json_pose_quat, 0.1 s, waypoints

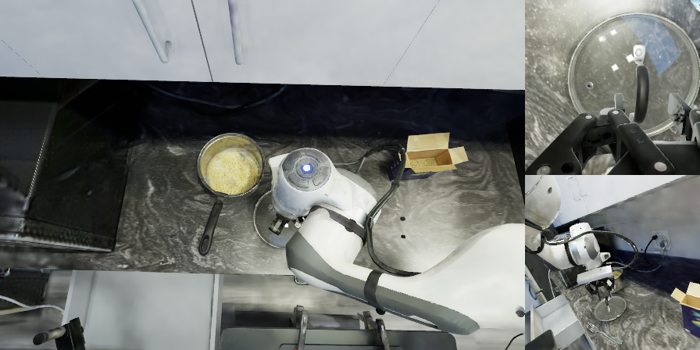R 474 132 82, -1 1 -100, -85 53 1, 46. Camera 338 194 842, 30 0 -95, 0 -100 0
{"arm": {"position": [0.474, 0.132, 0.082], "rotation": [0.003, 0.484, -0.875, -0.005], "gripper": 0.046}}

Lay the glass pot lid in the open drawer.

{"arm": {"position": [0.476, 0.134, 0.062], "rotation": [-0.001, 0.483, -0.875, 0.001]}}
